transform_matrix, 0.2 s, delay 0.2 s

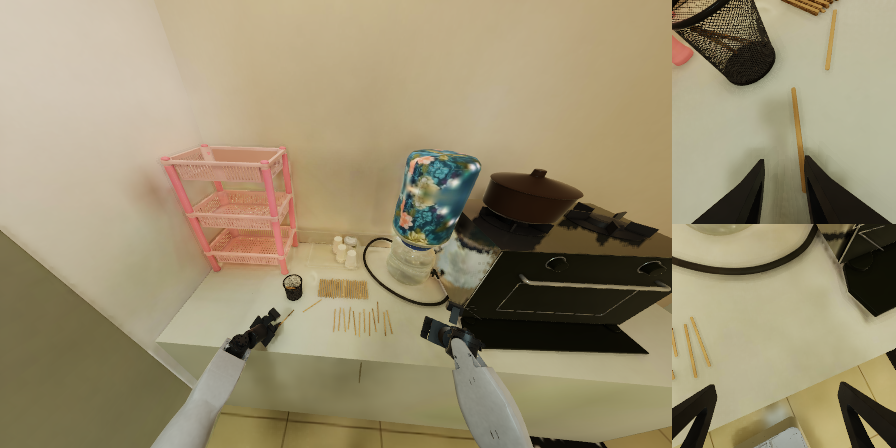R 481 -312 189, 55 -25 -79, -45 -89 -3, 89. L 595 307 38, 74 -33 -58, -58 -75 -31, 30. Base. Camera 154 59 853, 83 -1 -56, 0 -100 2
right matrix: 0.701 -0.448 0.555 0.481 -0.370 -0.894 -0.254 -0.312 0.610 -0.027 -0.792 0.189; gripper: 0.089
left matrix: 0.333 -0.580 0.744 0.595 -0.566 -0.753 -0.334 0.307 0.754 -0.310 -0.579 0.038; gripper: 0.030
base: 0.000 0.000 0.000

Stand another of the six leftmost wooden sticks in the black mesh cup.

right matrix: 0.701 -0.449 0.554 0.481 -0.370 -0.893 -0.255 -0.312 0.610 -0.027 -0.792 0.189
left matrix: 0.338 -0.567 0.751 0.586 -0.527 -0.775 -0.347 0.311 0.779 -0.279 -0.561 0.028; gripper: 0.031
base: 0.000 0.000 -0.001
